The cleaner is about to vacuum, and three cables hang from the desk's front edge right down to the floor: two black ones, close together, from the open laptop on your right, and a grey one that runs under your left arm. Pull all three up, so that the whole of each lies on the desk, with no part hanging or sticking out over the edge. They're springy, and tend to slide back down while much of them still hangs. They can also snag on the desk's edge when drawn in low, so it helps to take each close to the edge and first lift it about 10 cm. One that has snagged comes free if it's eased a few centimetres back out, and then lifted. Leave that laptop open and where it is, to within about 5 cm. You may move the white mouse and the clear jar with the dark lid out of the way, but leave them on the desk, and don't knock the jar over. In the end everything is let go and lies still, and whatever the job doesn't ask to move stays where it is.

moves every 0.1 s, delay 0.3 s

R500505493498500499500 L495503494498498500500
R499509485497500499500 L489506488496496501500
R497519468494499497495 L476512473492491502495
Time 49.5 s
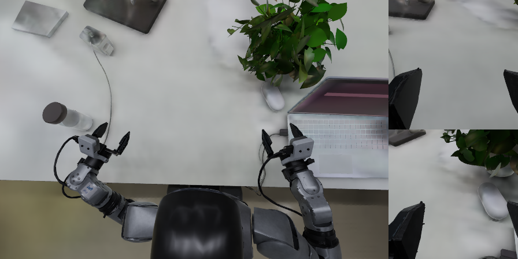C580 R556639277477531592597503523080e570623187 L432643278537529588593492464080e442650208

R495526455492498495495 L465517462489488502495
R494532446490499494493 L457520454487485503492
R493532444489499494495e461469467 L454520452486484504494e498482465
R492532442488501495492e462466474 L453520451486483504492e498479467
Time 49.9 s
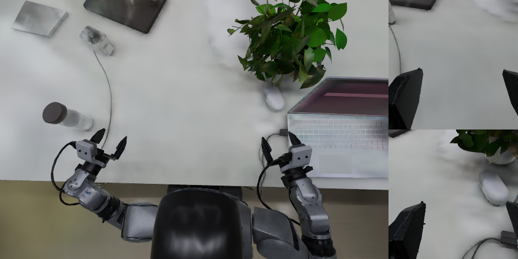C580 R557645269479538590598504520078e566620181 L427646272531536588595491470077e442648204

R493534441486503496494 L454519451487484504495
R495533442486505497492 L453518452488484504493
R495533443485506497495 L451519450486484505495
R495526455488505498495 L452519449485484505493
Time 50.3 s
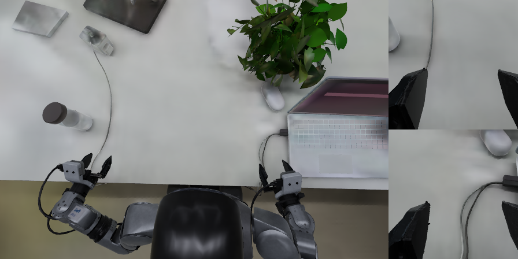C580 R556657247486553584599501516069e551610169 L412655254513554583599490490067e442642192

R494519468491503499500 L454519449485484505495
R495510483495501500500 L464514460489487504500
R496505491 L473509470492491504500e493487494
R497502496 L484502483495495503500e495490495
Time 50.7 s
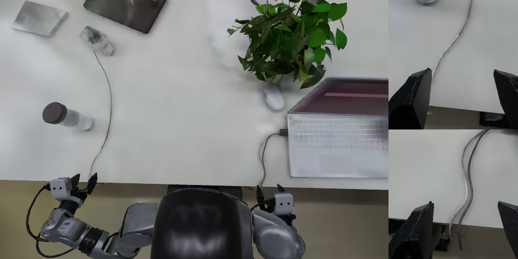C580 R556667230494566575600500508062e540604166 L397663238497568574599494510059e441638188

R497501496 L492498492498498502500
R497501496 L496497498
R497501496 L497496498
R498501498 L497496498
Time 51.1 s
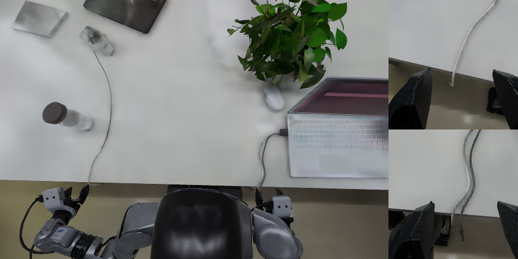C580 R555669227495567574600499507061e539604166 L389667229488574566598498520058e439635186

L497496499
L497496498
L498497498
L499498499
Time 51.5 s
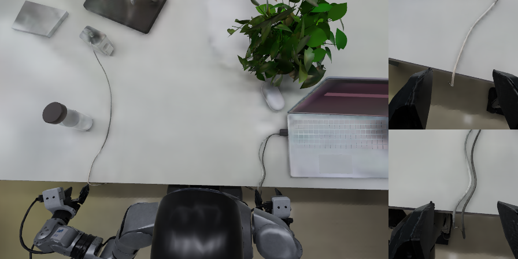C580 R555669227495568573600500507061e539603166 L389667229488574566598498519058e439635186

hold
hold
hold
R502506496500501502506 L499505498500499500500
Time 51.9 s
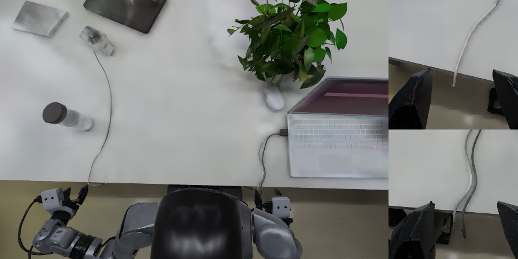C580 R555669227495568573600500507061e539604166 L388667228487574566598499520058e439634186

R504513491500503505506 L499509496500498499500
R508530485499509511518 L499521491500495499500
R510542481499514516515 L500532486500492499500
R510552481498519521508 L500539487499492500500
R509556482497521523500 L500541489499493500500
R506560487497521522500 L500542493499494500500
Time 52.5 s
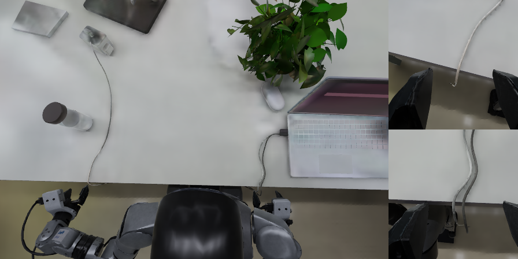C580 R556676223493568573600508502075e540609166 L388670227485573566597499524058e440636186

R504564488496520521500 L501542496499495500500
R502562493496516516500 L501539502498496500500
R503558496496512511500 L501537506498498499500
R503549501496508506500 L500531510
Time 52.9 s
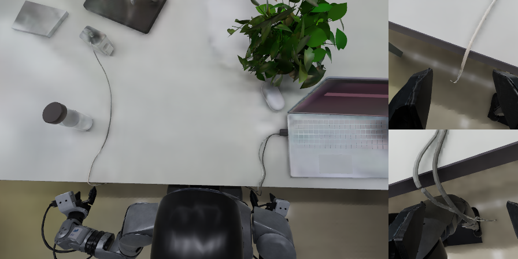C580 R558696221491566574592534481079e542625172 L387684223478573565594499534058e443641189

R502542504496505503500 L498527512
R501528503497503501500 L499520510
R500518501498502500500 L500515508
R500509497498501499460 L502509504499501499460
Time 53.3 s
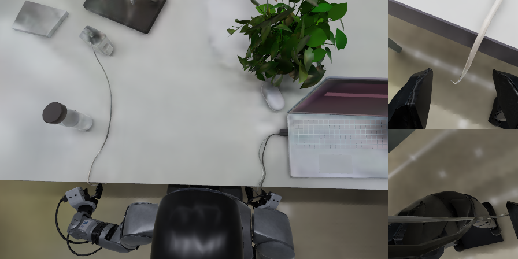C580 R557715223490567574584546470079e544641184 L386695226476573563593499537058e442644194

R501504498499501499460 L503505504499501499460
R501501499499500500460 L504503503499502500460
R501501500500500500460 L504503504499502500476
R500501501500500500466 L504504503499502499491
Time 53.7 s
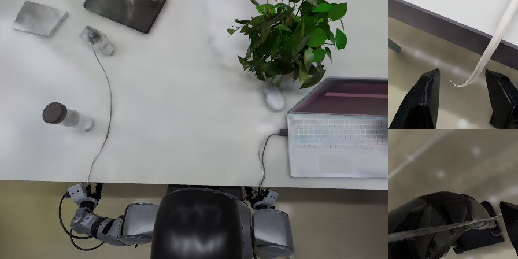C580 R557721224492568573583545467057e545646193 L385698228475574563592499538034e439644198

R501501501500500500484 L504504502
L503503502
L502502501
L501502500
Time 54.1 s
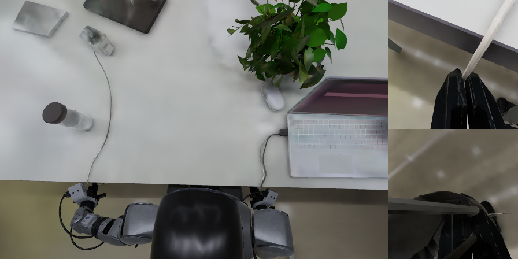C580 R557721224492568573583545467004e545647193 L385699228475574563593499537003e439644198

hold
hold
hold
hold
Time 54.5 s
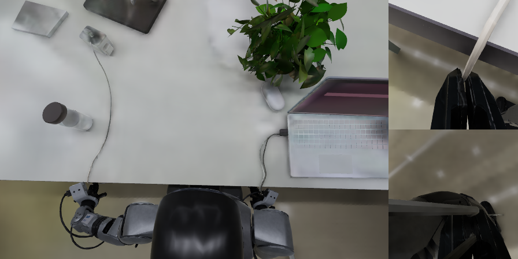C580 R557721224492568573583545467004e545647193 L385699229476574563593499536003e439644198

hold
hold
R500495497 L501494497
R500490493 L501488496
R499474490502497497498 L501470494502500499498
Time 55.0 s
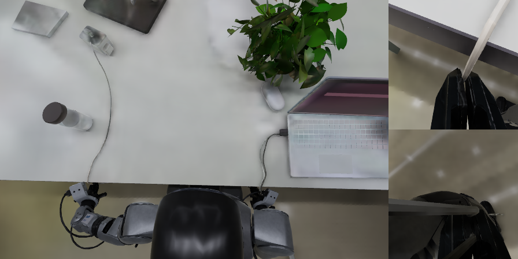C580 R557721224492568573583545467004e545646192 L385699229477574563593499536003e439644198

R497462490503494496498 L500454495504500498498
R496447496506490493498 L500439501508500495498
R496439503508487491498 L502434506511500491498
R496431510511482487498 L504430515516500488498
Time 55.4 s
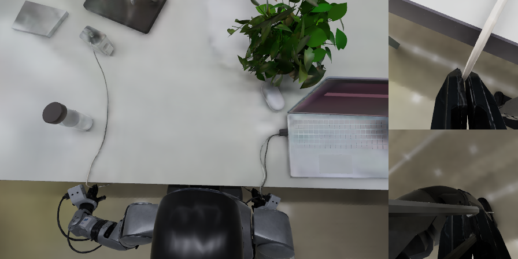C580 R558716219493570572584543466004e544641185 L386695225478576561593497537003e441643195

R495427513512479485498 L506427523519500487498
R495426518514478483498 L510426532522500486498
R495427522516478482498 L513426536523500486498
R497430528517479483498 L516427540523501488498
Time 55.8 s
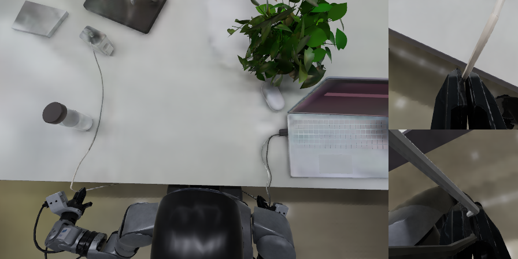C580 R558696216490566574592534483004e541625171 L387673227487571569592482536003e439637189

R497432532516480485498 L519427542523502491498
R497435538516483488498 L522429546522504494498e484492514
R496438542516486491498 L523430547521505497498e482494522
R497441547516490495498 L525432549521507498498
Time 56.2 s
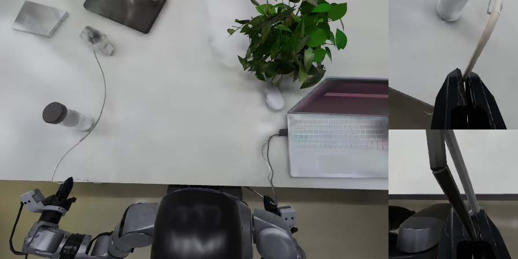C580 R556672222482557580598516510004e541610167 L391649239497553585587460529003e433632191

R496443548514491497498 L525433549521507499498
R495446551514492500498 L525435547519506499498
R494447553513493502498 L529434548520509497498
R492451555512495503498 L530432550521509497498
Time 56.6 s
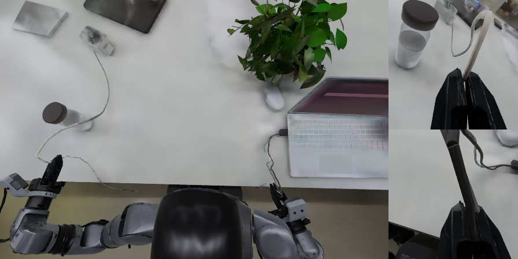C580 R555653235473547584596503529004e547602167 L398625257503531595586451513003e427630200

R491454556511496504498 L528434550519507498498
R489460558510497503498 L528439551516505498498e492481528
R488464559508499503498e546495547 L526441553514503498498e494477522
R487468558506500502498e541493555 L525441556514502497498
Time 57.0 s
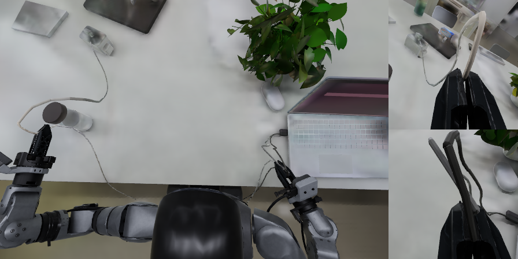C580 R554638253464536586592501538004e560599174 L406603275510509599586449496003e421625212

R488471557506501502498 L524439557515501496498
R495474546506502502498 L522443557513499496498
R498479533505502502498 L520444558512498496498
R501482518506502502498 L522453556509499495498
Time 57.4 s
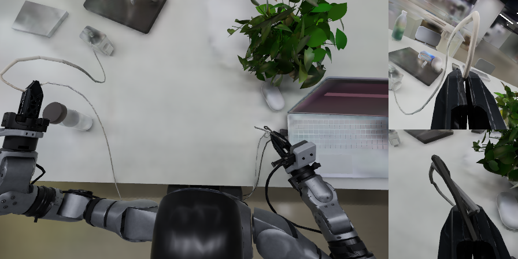C580 R548629274460532586591501542004e576597190 L415583294514493599586451485003e420616223

R500484510506501502498 L523468557505499495498
R500484505506501502498 L532491556499502494498e527490554
R499485504506500501498 L538499550497504494498e531496549
R498485504506499501498 L545505537496507493498
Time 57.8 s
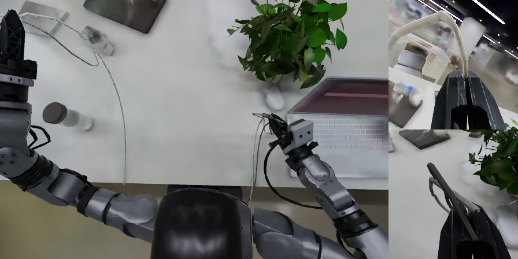C580 R547627283460532586591501541004e581596202 L424560310515475596584452475003e421604234

R498485504506499500498 L549505527497509492498
R498487503505499500498 L552516518496511494498
R499491503504500501498 L553521512495512496498
R498495501 L553532503493514499498e517523514
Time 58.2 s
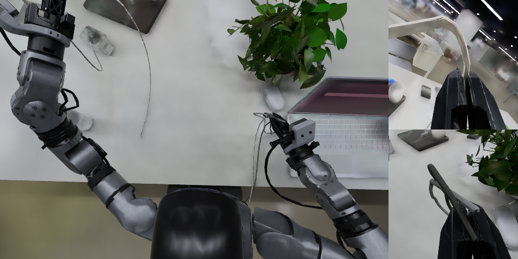C580 R548626284461531587592501540004e581596202 L441564331520481596577443472003e432603253

R499498501 L554538498492514501498e517527512
R499500500 L550542493492513504498
L547540492492512505498
L550542492492514505498
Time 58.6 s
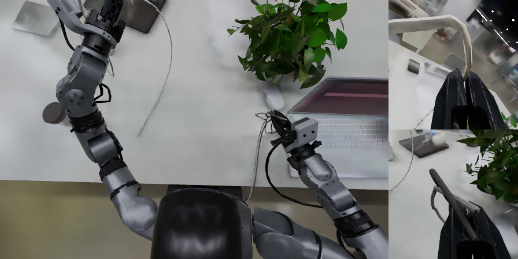C580 R547623284461527588591500540004e581596202 L460581337534495594571436471003e438610258

L553545493491515505498
L551548493490514506498e522518506
L548550493490513507498e523516506
L540553491490511508498
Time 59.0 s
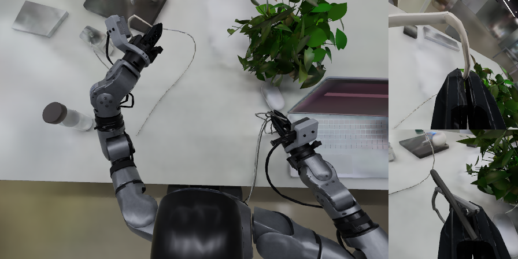C580 R547623285461527588591500540004e581596202 L476604336547514587572436471003e443620259

L533554490490510509498
L535557486490511510498
L533557486490510511498
L532555486491508510498
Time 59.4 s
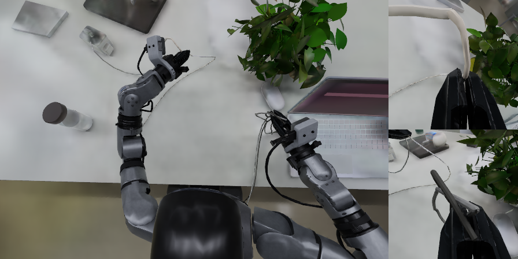C580 R547623285461527588591500540004e581596202 L492629332557534575574438472003e449628260

L531553488492507510498
L529547490495506508498
L527541493496505507498
L524533496498503505498
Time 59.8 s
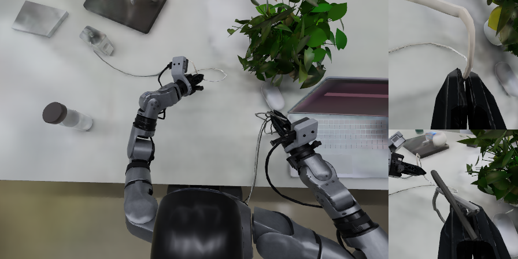C580 R547623285461527588591501541004e581596202 L501652326559552562578443474003e453632259

L522527498499502504498e525502501
L516512503502501502498
L511502505
L506493508504500500498
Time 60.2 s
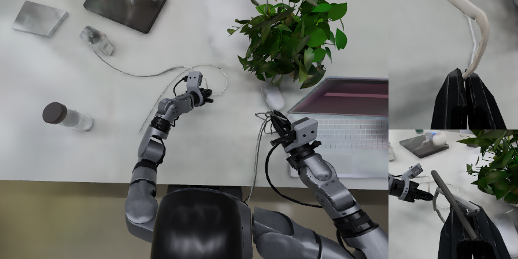C580 R547623285461527588591501541004e581596202 L510674319556565551582449475003e461636258

L507489507504500499498
L507488506503501500498
L507487505503501499498
L507488505503501499498
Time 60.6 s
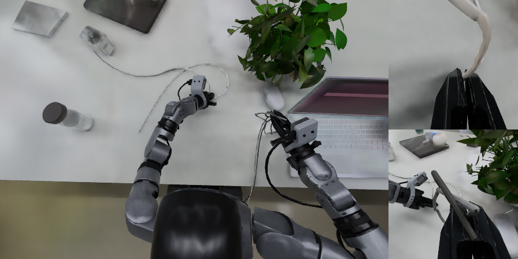C580 R547623285461527588591501541004e581596202 L512680319555567550583450475003e465637258

L507487505503501499498
L507488505503501499498
L506491504503501499498
L504494503
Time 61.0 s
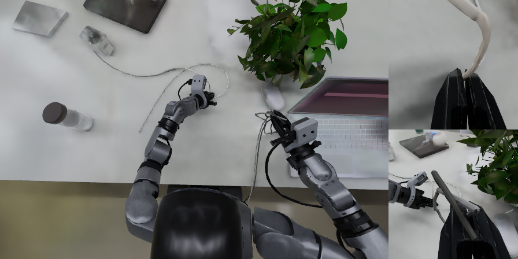C580 R547623285461527588591501541004e581596202 L512679319554567551584451476003e465636258

L502495502
L501497501
hold
hold
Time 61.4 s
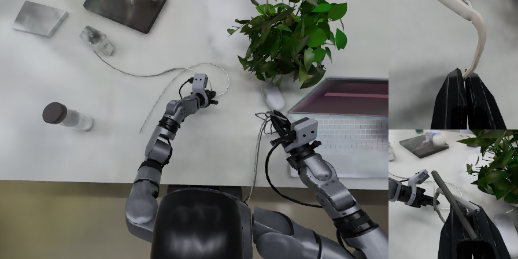C580 R547623285461527588591501541004e581596202 L513677320555566552583451474003e466636258

hold
hold
hold
hold
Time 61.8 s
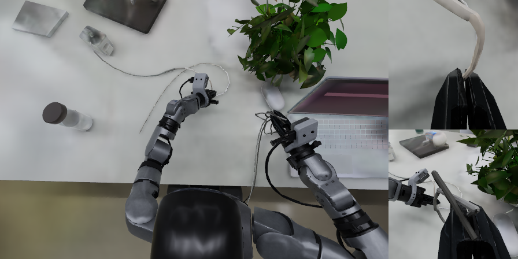C580 R547623285461527588591501541004e581596202 L514677320555565552583451473003e466636258

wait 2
L500500500500500500540
L500500500500500500540
L500500500500500500530
L500500500499500500511
hold
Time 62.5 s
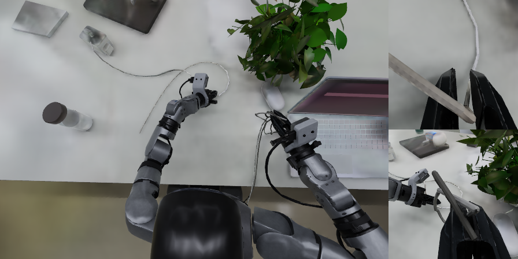C580 R547623285461527588591501541004e581596202 L514677320555565552583451473013e466636258

hold
hold
hold
L498496497501501499500
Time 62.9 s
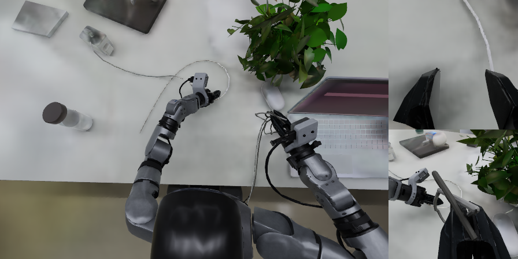C580 R547623285461527588591501541004e581596202 L513677320555565552583451474043e466636258

L496490495502503500500
L492477488505506500500
L489469482507509500500
L493463474510514499506
L498462470513518499506
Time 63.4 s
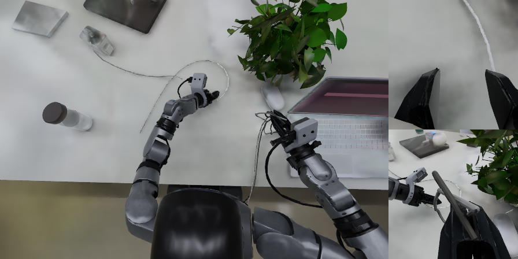C580 R547623285461527588591501541004e581596202 L512675319555565552583453471043e463637257

L505465463515521499516
L509468459516523499513
L514472456518525499519
L515476454518526500513
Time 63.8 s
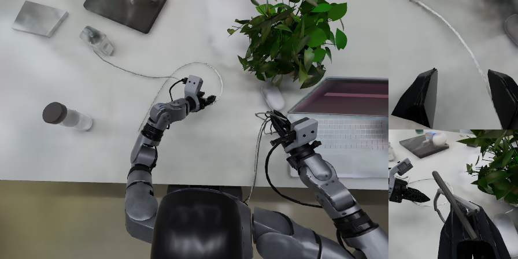C580 R547623285461527588591501541004e581596202 L508664311563559550578458453052e453639254

L517481452518524499513
L518483451518523498507
L520488449517522497500
L521492448517521497500e495511482
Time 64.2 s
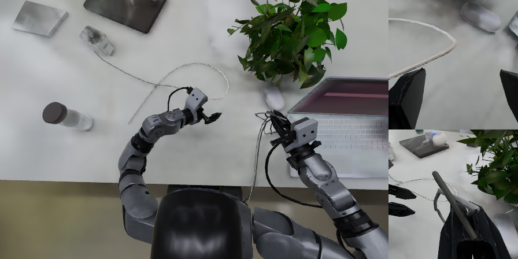C580 R547623285461527588591501541004e581596202 L512655296577550540559471424074e445639249

L521496447516519497500e498512482
L520497449516518497500
L516497461512513497500
L511499472508509498500
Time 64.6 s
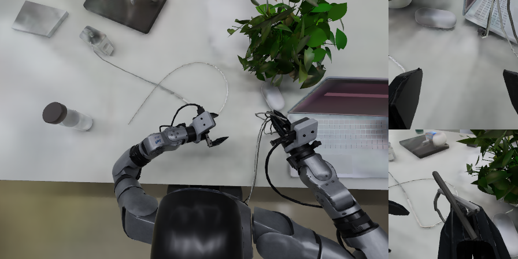C580 R547623285461527588591501541004e581596202 L519651277587541526535486407079e441640244

L505500486503504499500
L502500494
hold
hold
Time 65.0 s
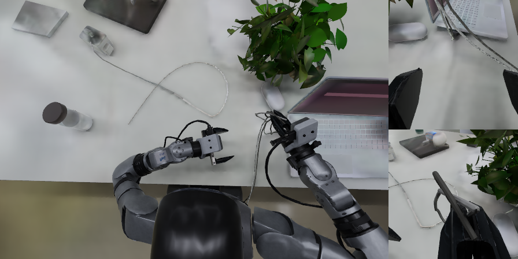C580 R547623285461527588591501541004e581596202 L524650264592536517519499402079e441643241

hold
L505504497
L510508496500499498500
L523516492499498497500
L532523490499497497500
L538525489499498497500
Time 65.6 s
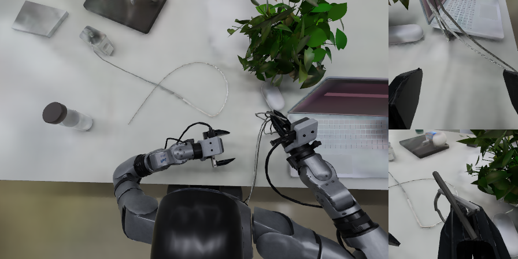C580 R547623285461527588591501541004e581596202 L525651262592535516517499402079e442644240

L538527491
L537524495500499499500
L536522498
L533518502
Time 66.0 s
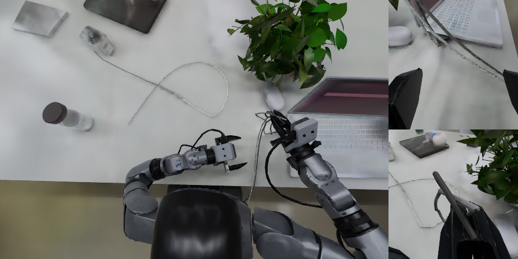C580 R547623285461527588591501541004e581596202 L537657259593531517519497402079e450649238

L532515504
L524511504
L516509503
L508505501500500500460
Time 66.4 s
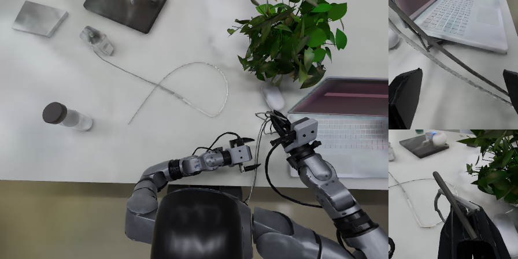C580 R547623285461527588591501541004e581596202 L550663259594530518520497402079e461652238

L505501499500500500460e505502495
L503498497500500499460
L502498498499500499460
L501498498500500499467
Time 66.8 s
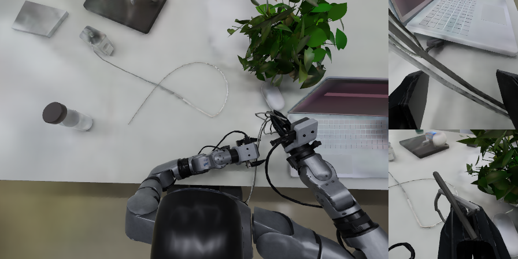C580 R547623285461527588591501541004e581596202 L555666261593531519521497402065e467652239

L501497498500500499484
L501498497
L501499497
hold
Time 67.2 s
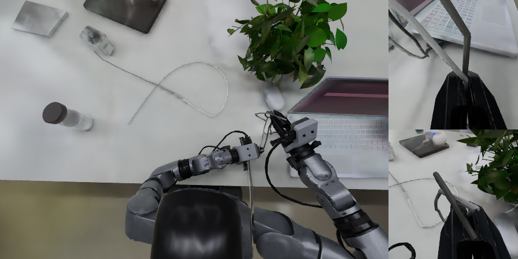C580 R547623284461527588591501541004e581596202 L555666261593531519521497402003e468652238

hold
hold
hold
hold
